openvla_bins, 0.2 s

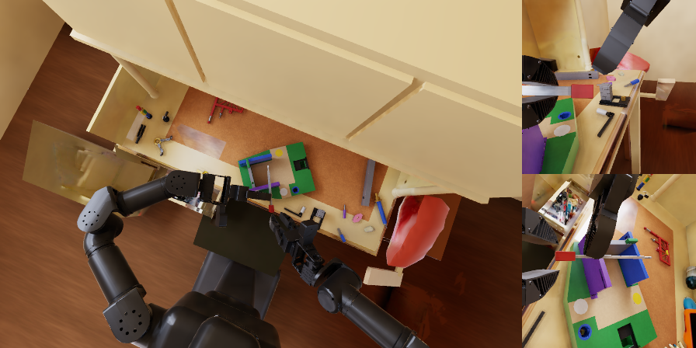R 60 160 945, -41 -52 75, 90 -10 43, 31. L 26 86 968, 89 16 43, -43 -2 90, 12. Camera 1126, 0 -12 -99

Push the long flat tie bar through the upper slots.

125 125 132 128 128 128 85 128 128 128 128 128 128 0
